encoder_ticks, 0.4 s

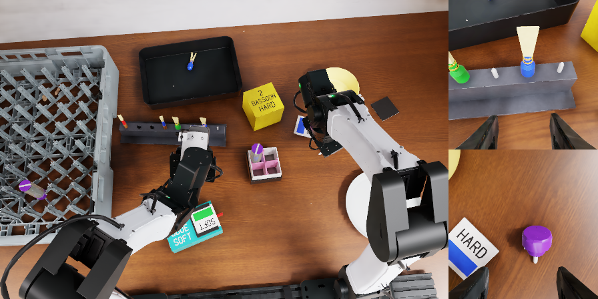R joints 8 103 70 -49 19 74, 354 -257 77, 17 -30 -94, -91 -40 -4, 49. L joints -36 95 34 24 -22 -14, 357 57 76, 81 -15 -57, -19 -98 -1, 37. Camera 21 11 915, 36 -2 -93, -8 -100 -1
2136,3221,2843,1489,2264,2891,49,1638,3126,2438,2318,1799,1889,37

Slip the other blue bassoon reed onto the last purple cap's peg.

2146,3227,2804,1517,2305,2899,48,1646,3167,2467,2356,1807,1907,37
